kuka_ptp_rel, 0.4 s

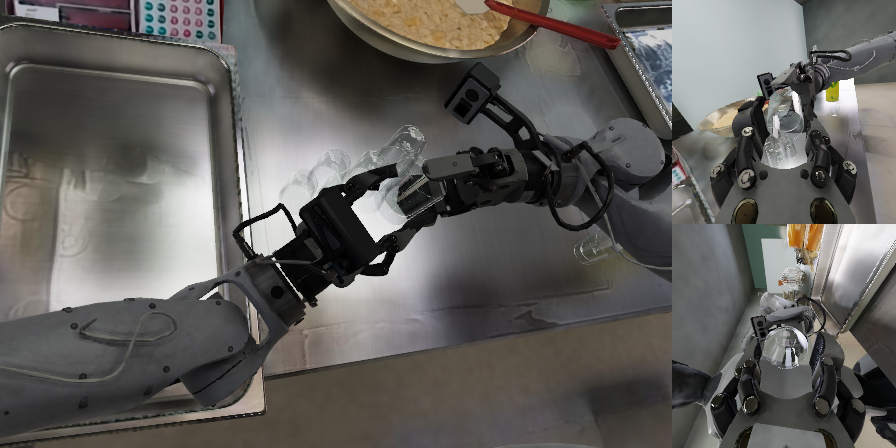R joints -28 -37 22 -92 64 -6 59, 386 -43 251, -9 99 -5, 4 -4 -100, 71. L joints 23 -45 15 -110 38 25 43, 375 -30 252, 50 -81 32, -80 -57 -18, 47. Camera 151 196 704, 37 -29 -88, -11 -96 26

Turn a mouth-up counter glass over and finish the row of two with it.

R: PTP_REL {A1 0.95, A2 3.95, A3 0.93, A4 3.44, A5 -0.23, A6 -1.96, A7 6.46}
R: GRIP(71.6)
L: PTP_REL {A1 -0.85, A2 6.48, A3 0.70, A4 -4.09, A5 0.97, A6 -2.71, A7 -3.12}
L: GRIP(41.0)
